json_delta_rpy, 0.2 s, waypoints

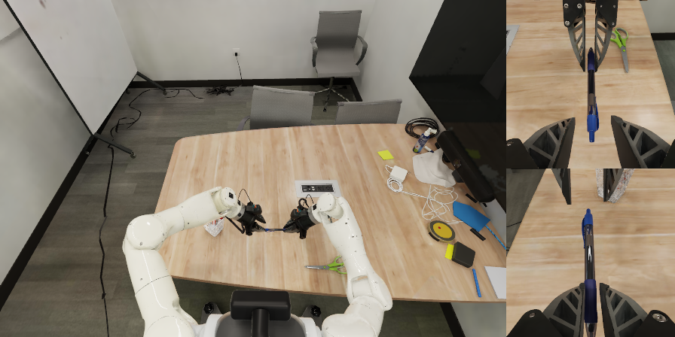R 468 -115 156, 1 64 -77, 100 -1 1, 10. L 466 -8 185, -1 -65 -76, -100 1 0, 34. Camera -84 2 1196, 66 3 -75, 3 -100 -2

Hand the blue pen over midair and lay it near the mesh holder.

{"right": {"position": {"x": -0.5, "y": 0.1, "z": -1.2}, "rotation": {"roll": 0.3, "pitch": 0.2, "yaw": -0.2}, "grip": 0.00}, "left": {"position": {"x": -0.8, "y": -2.2, "z": -0.6}, "rotation": {"roll": -0.2, "pitch": 0.1, "yaw": 0.1}, "grip": 0.39}}
